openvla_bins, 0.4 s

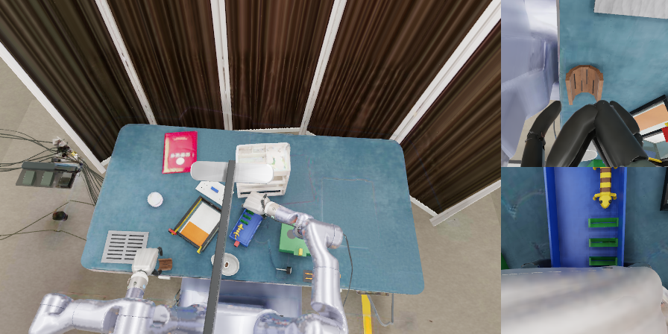R 20 197 1346, -4 64 77, -86 -41 30, 84, tips -19 81 133, -31 148 144, -31 74 86, -43 74 67, -58 71 57. L -354 376 1224, 49 38 79, -5 -89 46, 55, tips 24 89 127, 45 131 145, 34 77 77, 47 83 63, 62 81 51. Camera 1320, 1 -45 -89

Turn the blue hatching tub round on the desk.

108 121 133 130 108 90 106 128 128 128 128 128 128 128 128 128 128 128 128 128 128 128 129 128 128 128 128 128 163 128 128 128 128 128 128 128 128 128 128 128 128 128 128 128
